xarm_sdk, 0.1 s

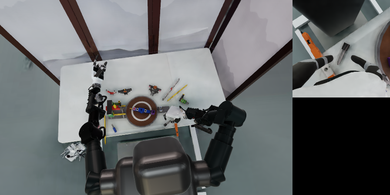R 314 -134 70, -34 19 -92, 52 86 -1, 32, tips -31 129 184, -36 176 192, -34 130 137, -57 133 135, -75 133 133. L 678 258 292, 57 -42 71, 79 52 -32, 92, tips 55 103 187, 57 208 184, 48 129 136, 70 130 131, 89 132 128. Camera 40 19 1244, 36 -2 -93, -8 -100 -2
right.set_servo_cartesian([314.4, -134.2, 70.3, -179.2, -22.9, 148.5])
right.set_gripper_position(293)
right.move_thumb(-30.6, 128.9, 184.4)
right.move_index(-36.2, 175.7, 192.4)
right.move_middle(-34.4, 130.3, 137.1)
right.move_ring(-57.1, 132.6, 135.4)
right.move_little(-75.4, 132.6, 133.3)
left.set_servo_cartesian([678.2, 257.5, 291.8, -24.6, 38.8, -72.7])
left.set_gripper_position(850)
left.move_thumb(55.1, 103.1, 187.2)
left.move_index(56.7, 207.7, 184.3)
left.move_middle(47.9, 129.1, 135.6)
left.move_ring(69.5, 130.2, 130.9)
left.move_little(88.6, 132.1, 128.1)

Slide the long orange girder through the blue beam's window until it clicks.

right.set_servo_cartesian([307.7, -148.4, 66.7, -179.3, -21.8, 153.0])
right.set_gripper_position(275)
right.move_thumb(-30.4, 129.4, 184.2)
right.move_index(-36.1, 175.1, 192.4)
left.move_thumb(55.2, 103.0, 187.1)
